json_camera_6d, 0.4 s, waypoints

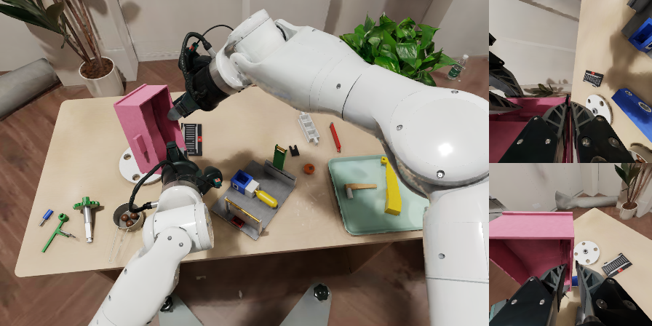R -146 -103 683, -72 34 60, 36 -56 75, 14. L -146 -23 722, -16 -52 84, 15 82 55, 3. Camera 816, 0 -53 -85
{"right": {"position": [-0.146, -0.103, 0.683], "rotation": [-0.592, -0.756, -0.281, 0.357, -0.558, 0.749], "gripper": 0.014}, "left": {"position": [-0.146, -0.023, 0.722], "rotation": [0.976, -0.213, 0.050, 0.152, 0.824, 0.545], "gripper": 0.003}}

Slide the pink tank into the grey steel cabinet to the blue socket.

{"right": {"position": [-0.154, -0.097, 0.688], "rotation": [-0.589, -0.760, -0.276, 0.363, -0.554, 0.749], "gripper": 0.000}, "left": {"position": [-0.146, -0.024, 0.722], "rotation": [0.976, -0.213, 0.048, 0.153, 0.824, 0.545], "gripper": 0.000}}
